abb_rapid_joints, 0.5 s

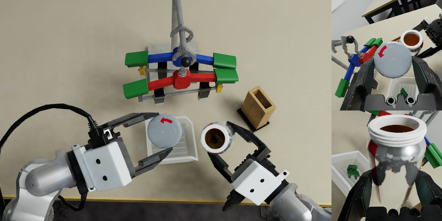R joints -31 -77 70 -17 29 -27 -22, 297 -98 127, 76 64 -5, 57 -64 51, 53. L joints -26 28 -3 -48 -13 52 -51, 265 9 219, 46 -87 -14, -83 -37 -43, 50. Camera 68 -2 670, 46 0 -89, 0 -100 0
T_ROB_R: MoveAbsJ [-30.6,-76.7,70.3,-17.3,29.1,-27.1,-21.9], vmax, fine, tool0;
T_ROB_R: g_MoveTo 52.6;
T_ROB_L: MoveAbsJ [-25.7,28.4,-2.6,-47.8,-13.1,51.5,-50.6], vmax, fine, tool0;
T_ROB_L: g_MoveTo 50.4;

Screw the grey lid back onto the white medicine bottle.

T_ROB_R: MoveAbsJ [-33.7,-72.5,70.0,-9.9,25.7,-29.2,-16.6], vmax, fine, tool0;
T_ROB_R: g_MoveTo 11.7;
T_ROB_L: MoveAbsJ [-25.8,24.3,-15.4,-41.7,-7.6,42.5,-45.7], vmax, fine, tool0;
T_ROB_L: g_MoveTo 9.3;
